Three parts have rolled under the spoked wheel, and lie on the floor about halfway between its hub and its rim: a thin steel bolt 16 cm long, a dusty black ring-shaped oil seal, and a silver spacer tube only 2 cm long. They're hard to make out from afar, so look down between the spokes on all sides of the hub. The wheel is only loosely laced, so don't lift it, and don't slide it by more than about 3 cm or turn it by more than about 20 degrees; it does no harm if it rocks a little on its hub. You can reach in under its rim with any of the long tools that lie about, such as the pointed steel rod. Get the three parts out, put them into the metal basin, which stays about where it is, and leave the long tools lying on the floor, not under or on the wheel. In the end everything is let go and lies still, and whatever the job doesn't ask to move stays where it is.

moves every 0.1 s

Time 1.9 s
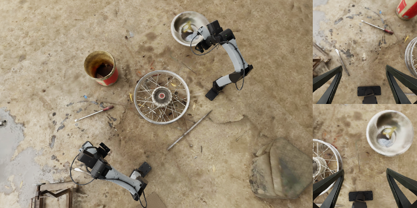C576 R572795427464587533571503571098 L408795251465587536570499571098

R497505486500496499460
R494511473500493497460
R493515461500490496468
R494513457501490496489
R495512458501491497494
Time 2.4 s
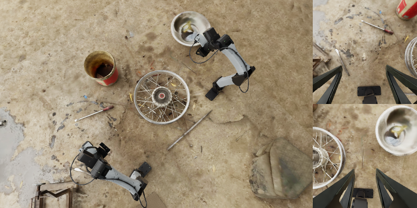C576 R569800415463589527561501579049 L408795251465587536570499571098

R495514460501491496500
R495515461501492496500
R495516462501492496500
R495515462501493496500
R496515463501494496500
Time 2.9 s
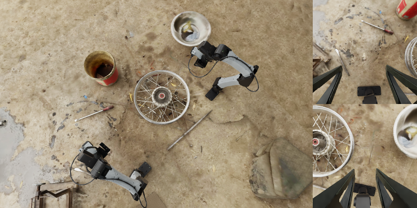C576 R565806397464591521545498589049 L408795251465587536570499571098

R496515463501494496500
R496515464501495496500
R496515464501495496500
R496515464501495496500
R496515465502495496500
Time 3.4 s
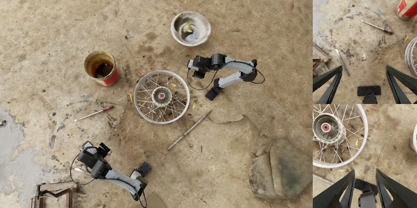C576 R561812379466593515530496595049 L408795251465587536570499571098

R495516465502495496500
R494517466502495496500
R494518465502495495500
R494517465502495496500
R493517465502494496500
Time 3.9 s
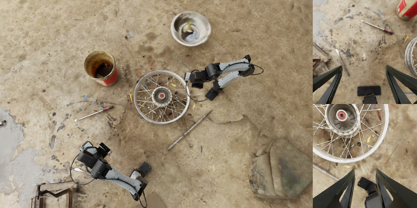C576 R558819362469595511516494599049 L408795251465587536570499571098

R493517465502494496500
R493517465502493496500
R493516464502493496500
R493515464501493496500
R492514463501492497500
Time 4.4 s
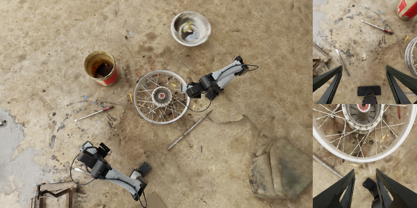C576 R555826346475597508502492600049 L408795251465587536570499571098

R490512461500492497500
R490510459500491498500
R490510458499491497500
R491510458499490497500
R492511458499490496500
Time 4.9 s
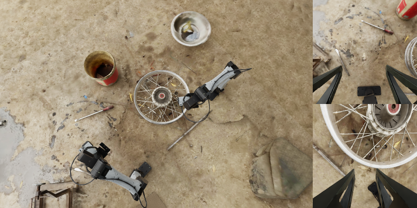C576 R551832330478597506488492599049 L408795251465587536570499571098

R493511457499489496500
R493512457499489496500
R494512457500488495500
R494513457500488495500
R495513458500487495500
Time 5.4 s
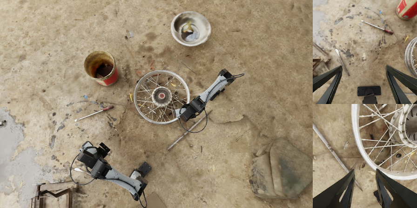C576 R547838312482598502474494596049 L408795251465587536570499571098

R496514459500487495500
R496514459501487494500
R496515458501487494500
R497516459501486494500
R500517463502486493500
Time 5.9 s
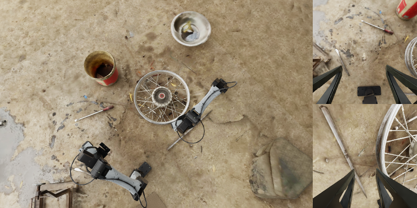C576 R542844294486599497460497591049 L408795251465587536570499571098

R501516464503486492500
R502516464503486492500
R503518465504486491500
R506519469505486491500
R508515481505489492500
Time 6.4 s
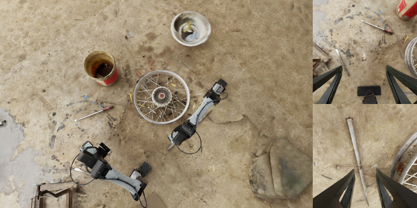C576 R537850277490599494446500584049 L408795251465587536570499571098

R511517490505490492500
R511517495505491492500
R508518492505492493500
R509518493505493494500
R512519498505494494500
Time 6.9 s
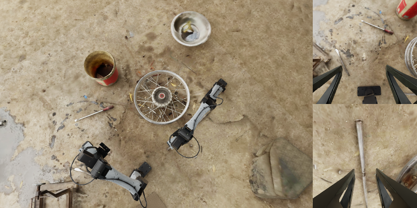C576 R536856271493600495440500580049 L408795251465587536570499571098

R513516503505496494500
R511514504504497495500
R510517505504497496500
R510520505504497496500
R509518503503498496500
